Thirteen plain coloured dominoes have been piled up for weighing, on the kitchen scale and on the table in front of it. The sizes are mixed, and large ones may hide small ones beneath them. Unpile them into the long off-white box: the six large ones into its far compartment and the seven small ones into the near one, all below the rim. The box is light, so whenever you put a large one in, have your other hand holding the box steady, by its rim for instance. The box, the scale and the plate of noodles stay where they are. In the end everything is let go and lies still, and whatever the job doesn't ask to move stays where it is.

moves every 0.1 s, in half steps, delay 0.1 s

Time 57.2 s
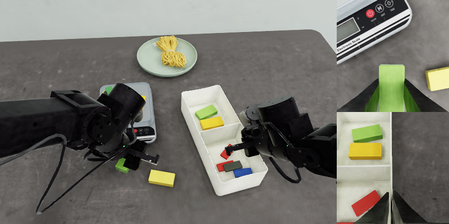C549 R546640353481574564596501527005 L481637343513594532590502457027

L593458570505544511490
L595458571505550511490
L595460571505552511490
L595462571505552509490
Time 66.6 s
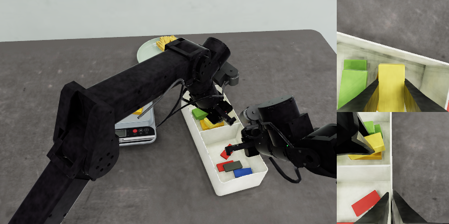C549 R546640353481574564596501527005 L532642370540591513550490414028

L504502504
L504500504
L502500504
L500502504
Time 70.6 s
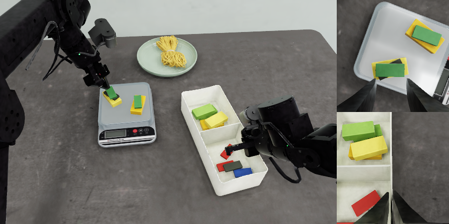C549 R546640353481574564596501527005 L460625386530595513545498411035

hold
R502488496500500500533 L502518502495500508524
R505476492500500500533 L503534506492500517524
R521458490502500500522 L502548504492498517512
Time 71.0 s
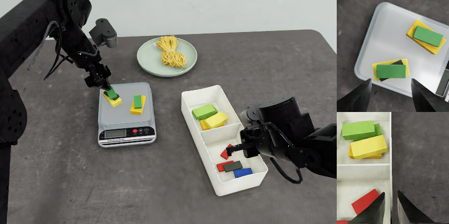C549 R546638351481574564596501527032 L460628387526596511545498411058

R536448488 L506548503493498511500
R565460495 L505530507497498506500
R584476503 L499518508
R584488507 L495504508
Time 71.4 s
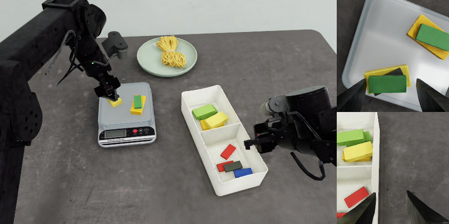C549 R556631351482574565597502524036 L462634386523597507544496410059

R572494508500492498500 L495502506
R548494507500492498500 L496502504
R528494505502494500500 L496502504
R510492505 L496502504
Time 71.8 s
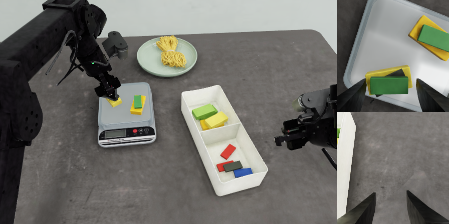C549 R570630352482574564597501525036 L462635387523597507544496410059

R502494504 L496502502
R498494504 L496502502
R498494504
R498494504
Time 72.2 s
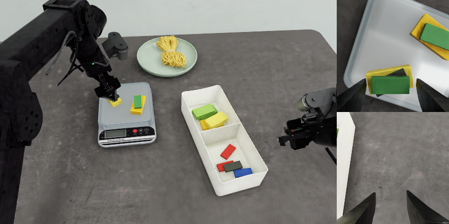C549 R571630352482574564597502526036 L462635387522597507544497410059

R498494504
R498496504
hold
hold
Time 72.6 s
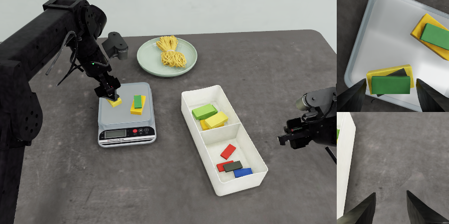C549 R570630352481574565596502526036 L462635387521597508545497411059

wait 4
L500498500500500500460
L500498500500500500460
L500498500500500500460
L500498500500500500460
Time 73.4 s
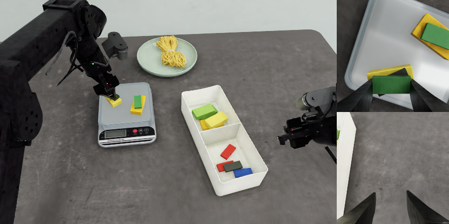C549 R570630352481574565596502526036 L462635387521597508545497411042

L500500500500500500460
L500500498500500500460
L502484498
L502470500
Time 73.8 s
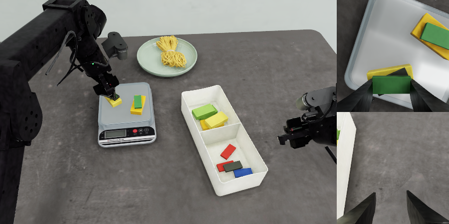C549 R570630352481574565596502526036 L462634387521597508545498411042

L520464486
L535474470
L570484449494498501490
L600492432
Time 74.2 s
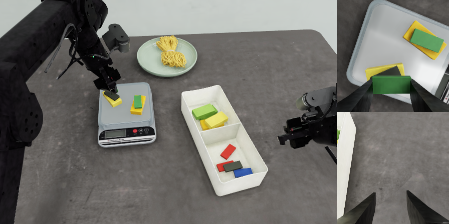C549 R570630352481574565596502526036 L467628383521598507546497411042

L617502424496498502490
L621502425496494502490
L621502425496492502490
L619502422496492500490
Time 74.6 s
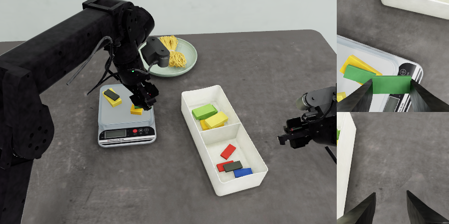C549 R570630352481574565596502526036 L491628366519598504546495411042

L617502422496494500490
L617500422494494501490
L619502422494492501490
L616510418494492503490
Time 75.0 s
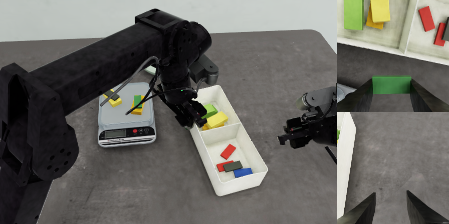C549 R570630352481574565596502526036 L515627351520598502548492412042

L603524427494494503490
L587534437496494504490
L558558462498496504490
L538576484
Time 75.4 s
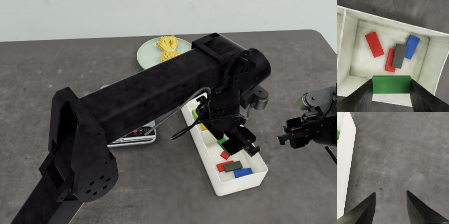C549 R570630352481574565596502526036 L533632337518598499548490413042

L524568503
L517556506
L511534505
L508522505
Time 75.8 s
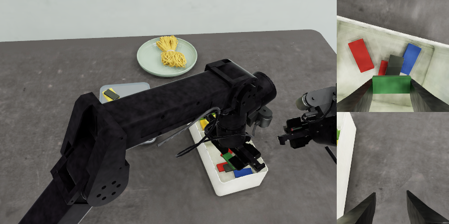C549 R570630352481574565596502526036 L536643338518598499550490414042

L504514504
L502510504
L500510502
L500508502
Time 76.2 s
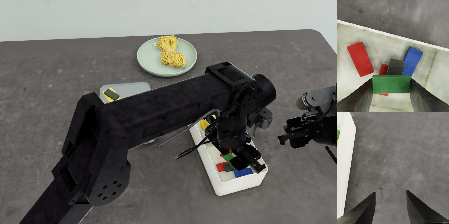C549 R570630352481574565596502526036 L536643338518598500550490414042

L500506502
hold
hold
L500500500500500500514
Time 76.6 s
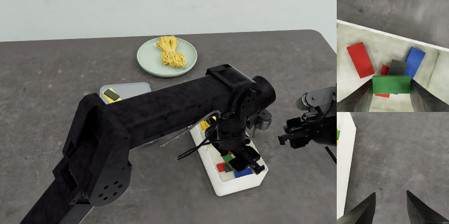C549 R570630352481574565596502526036 L536644338518598500550491414042

L500500500498498500508
L500500500498498500506
hold
hold
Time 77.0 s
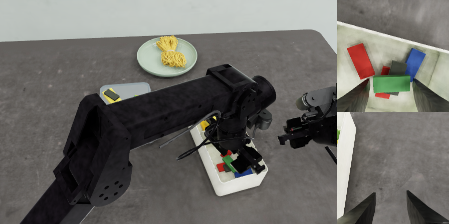C549 R570630352481574565596502526036 L536644338518598500550491414050

hold
L498484498
L494468497
L483448504
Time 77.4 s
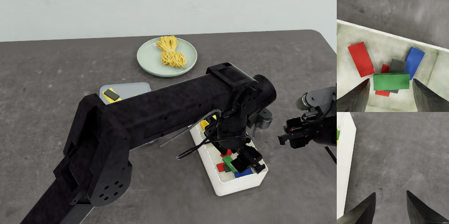C549 R570630352481574565596502526036 L536642338517598499551491414050

L473432507
L447440528504484498500
L422460548504470496500
L401478574511444495500
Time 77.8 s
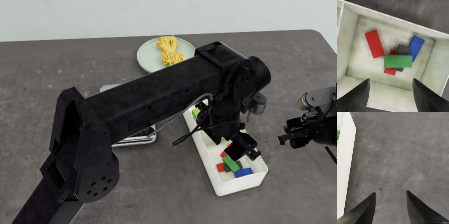C549 R570630352481574565596502526036 L527632342518598501558490419050

L392486591515426494500
L391484593519416494500
L396484591521412496500
L392484591520412500500
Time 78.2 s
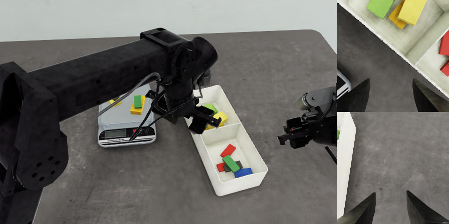C549 R570630352481574565596502526036 L507631356515598516587495451050

L388484590518412502500
L399486578514430502500
L408486570512446503500
L438490548510466503500
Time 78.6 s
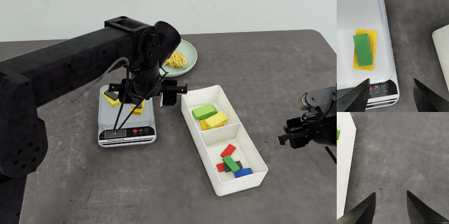C549 R570630352481574565596502526036 L485629373500595530600499502050

L461496528506482503500
L480498514502492502500
L495498506
hold
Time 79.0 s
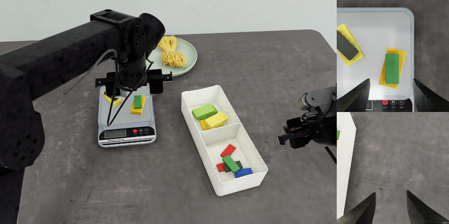C549 R570630352481574565596502526036 L480629376497595532599500510050

hold
hold
hold
L498498502
hold
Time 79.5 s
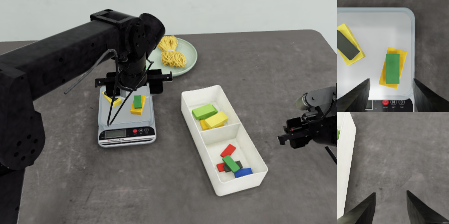C549 R570630352481574565596502526036 L480629376496595532599500511050

hold
hold
L501512506490500499486
L503526512480498498486
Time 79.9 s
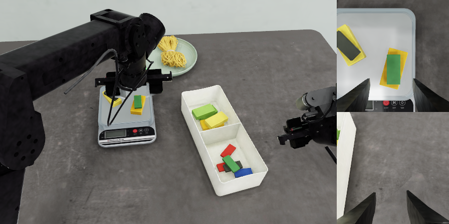C549 R570630352481574565596502526036 L480628377496595531599500511043

L503540508480500498493
L498542504486500498500
L502526502
L504514504
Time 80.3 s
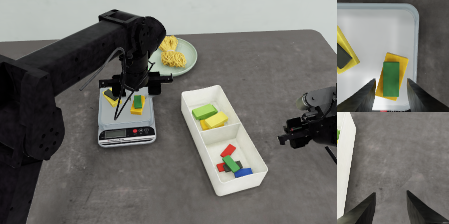C549 R570630352481574565596502526036 L480635379496597522599502512037

L504508504
L502506502
hold
hold
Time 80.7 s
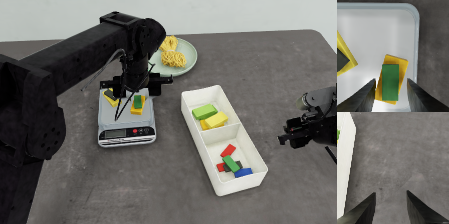C549 R570630352481574565596502526036 L480636379496597523599501512037

hold
hold
hold
hold
hold
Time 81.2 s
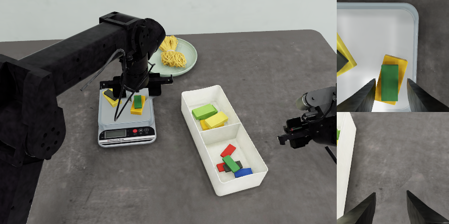C549 R570630352481574565596502526036 L480636379497597522599500511037

L500502500500500500464
L500500500500500500464
L500500500500500500480
L500500500500500500483
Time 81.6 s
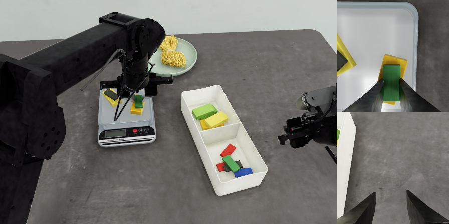C549 R570630352481574565596502526036 L480636379497597522599500511018

L500500500500500500483
L500500500500500500483
L500486500
L500472498
L515462488500508502490
L531462477498514504490
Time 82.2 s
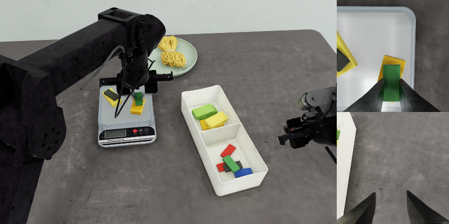C549 R570630352481574565596502526036 L480632380498597523599500511018

L563476459499530506490
L589494441499544510490
L608500431501560512490
L612498432503570512490
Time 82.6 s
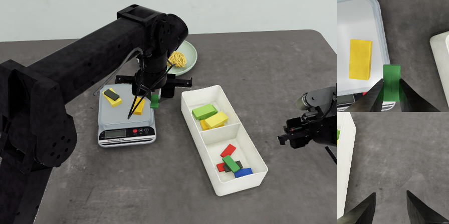C549 R570630352481574565596502526036 L497629370500597523599504484018

L614500432504576515490
L614502432506578515490
L612504432509574513490
L610504433509568511490
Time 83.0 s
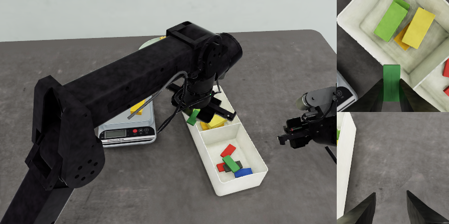C549 R570630352481574565596502526036 L521630357506597525578511439018

L588518449507552509490
L567534461505538509490
L542556482504522504490
L524568503504510502490
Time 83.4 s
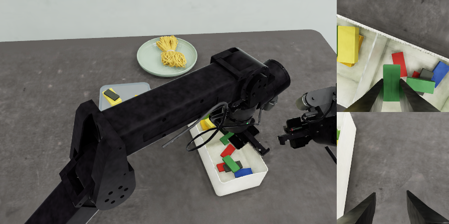C549 R570630352481574565596502526036 L536636347509596525557516419018

L513556511
L507540511
L505522509
L503512506
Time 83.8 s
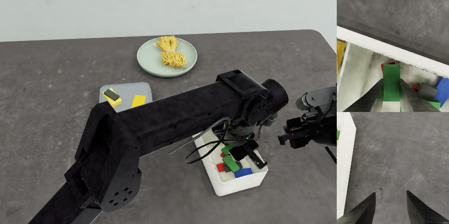C549 R570630352481574565596502526036 L537645349509596526556517419018

L502506502
hold
hold
hold
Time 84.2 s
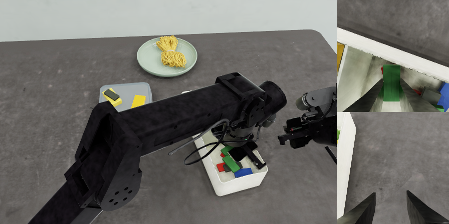C549 R570630352481574565596502526036 L537646349509596526556517419018

hold
L500500502500498500514
L500500502500498500508
L500500500500500500505
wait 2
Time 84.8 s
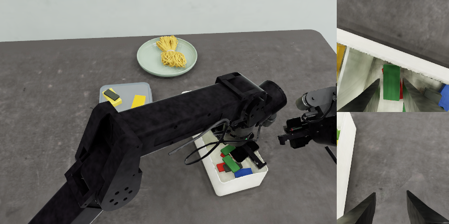C549 R570630352481574565596502526036 L537646349509596526556517419026

hold
L500486500
L500472500
L496446502
L490430501500500498500
